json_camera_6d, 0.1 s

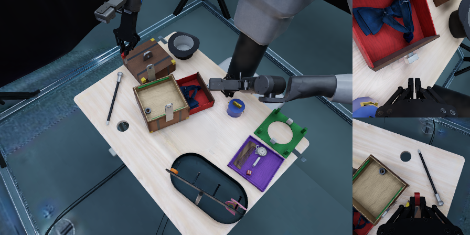R -177 -225 814, -25 80 55, -89 -41 20, 9. L 181 -129 968, -42 -11 90, 4 -99 -10, 3. Camera 879, 0 -45 -90
{"right": {"position": [-0.177, -0.225, 0.814], "rotation": [-0.390, 0.432, -0.813, -0.887, -0.415, 0.205], "gripper": 0.009}, "left": {"position": [0.181, -0.129, 0.968], "rotation": [-0.908, 0.011, -0.420, 0.036, -0.994, -0.105], "gripper": 0.003}}

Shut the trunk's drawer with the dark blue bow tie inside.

{"right": {"position": [-0.177, -0.224, 0.814], "rotation": [-0.389, 0.433, -0.813, -0.887, -0.414, 0.205], "gripper": 0.000}, "left": {"position": [0.176, -0.133, 0.978], "rotation": [-0.918, -0.002, -0.396, 0.057, -0.990, -0.128], "gripper": 0.003}}
